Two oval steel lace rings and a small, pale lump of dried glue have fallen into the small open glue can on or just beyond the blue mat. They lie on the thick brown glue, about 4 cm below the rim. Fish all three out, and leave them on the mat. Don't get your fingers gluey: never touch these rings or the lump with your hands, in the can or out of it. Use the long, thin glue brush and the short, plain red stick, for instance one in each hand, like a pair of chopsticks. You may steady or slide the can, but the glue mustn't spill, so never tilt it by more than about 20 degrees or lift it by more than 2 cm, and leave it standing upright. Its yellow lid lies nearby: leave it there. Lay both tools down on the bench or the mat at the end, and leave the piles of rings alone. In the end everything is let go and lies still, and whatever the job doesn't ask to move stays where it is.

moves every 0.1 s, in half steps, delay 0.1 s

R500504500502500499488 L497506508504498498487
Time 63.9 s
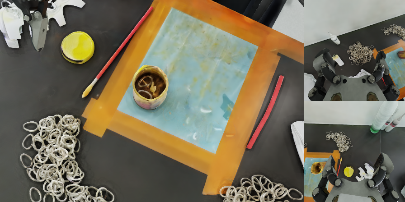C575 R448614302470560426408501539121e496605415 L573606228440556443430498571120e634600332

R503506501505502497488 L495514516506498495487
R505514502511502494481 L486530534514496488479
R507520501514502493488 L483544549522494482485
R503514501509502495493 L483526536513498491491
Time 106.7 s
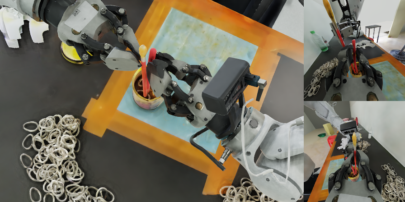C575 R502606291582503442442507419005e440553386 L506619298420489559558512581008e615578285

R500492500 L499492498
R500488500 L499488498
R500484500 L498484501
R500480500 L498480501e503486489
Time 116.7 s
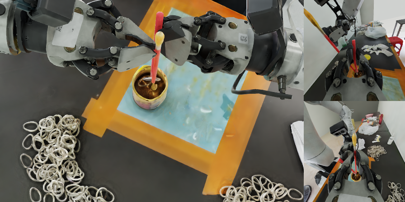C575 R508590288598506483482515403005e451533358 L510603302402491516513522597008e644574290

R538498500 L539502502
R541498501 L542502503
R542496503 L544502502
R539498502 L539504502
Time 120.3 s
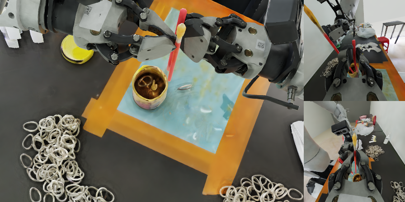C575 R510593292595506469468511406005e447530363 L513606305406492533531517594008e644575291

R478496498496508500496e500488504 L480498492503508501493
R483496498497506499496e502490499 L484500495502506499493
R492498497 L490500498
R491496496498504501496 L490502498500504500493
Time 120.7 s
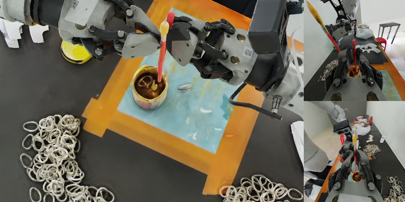C575 R508593292594505466466510407005e447529365 L511606304407492536534516593008e640576290

R487496496 L490502498502506499493
R485496497496506502496 L487502497502506499493
R485496497496506500496 L487500497502506499493
R489496497 L493500499
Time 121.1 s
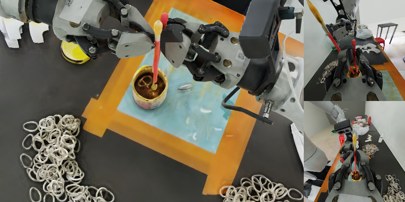C575 R505593292593505463463509408005e446528366 L509606304408492539538515591008e638577289

R496496497
R498498496
R498498496
R498498496
R498496496
R498498496
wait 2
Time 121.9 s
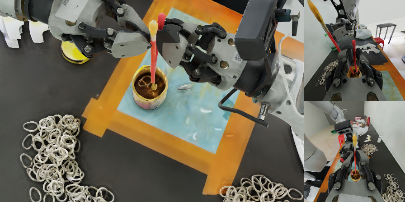C575 R505593292593505462462508408005e446528367 L508606304409492540538515591008e637577289

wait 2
R497498504501504502496 L500500500500504500493
R496498509501508502496 L500500500500508500493
R490500516503514501496 L500502500499514498493
R487502523504520503496 L499502503498520496493
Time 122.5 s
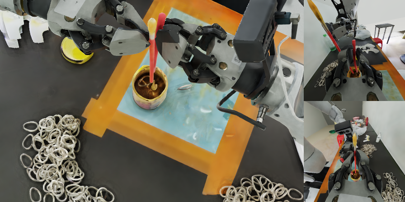C575 R504592293590506457457508410005e444527369 L509606305411492545544514589008e635576288

R488508520504514503496 L497506499497514499493
R494512514503508501496 L498510496497508499493
R497528506 L500526500
R500542504 L500534500
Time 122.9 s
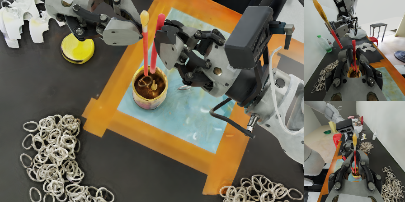C575 R502595295586507450450508414005e443527373 L508608304415493552550515585008e631577286

R502550504 L501542502
R502550504 L502544504
R502536504e498534496 L501532502
R501524502e498526501 L501522502
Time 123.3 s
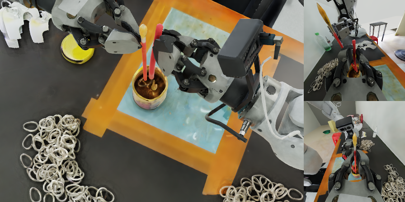C575 R502604296586508450450509414005e443532371 L508615304415493552550515585008e629578287

R500514500 L503510501
R501512502 L504506503
R501508502
R501506502
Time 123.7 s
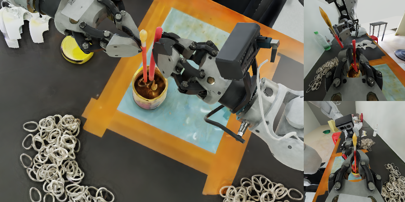C575 R502606296586508450449509414005e443535371 L508616304415493552550515585008e628579287

R498504496 L501502502
R498502492
R497502490 L496502502
R499500489 L492502502
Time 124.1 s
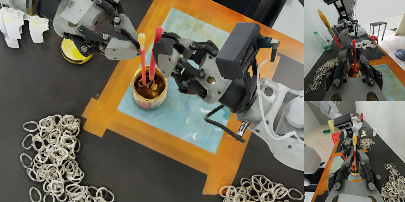C575 R501606294586508450449509414005e443535370 L508616304415493552550515585008e627579287

R499500489 L486502503
R499500489 L483504502
R499502489 L485506501
R499502489 L487506500
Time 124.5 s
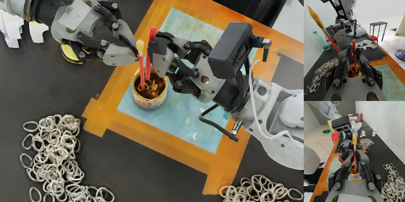C575 R501606292586508450449509414005e444536369 L505618305415494552550514585008e625580288

R502500499 L491508500
R504500507 L494510501
R497500508 L500508496
R490502507 L503504492
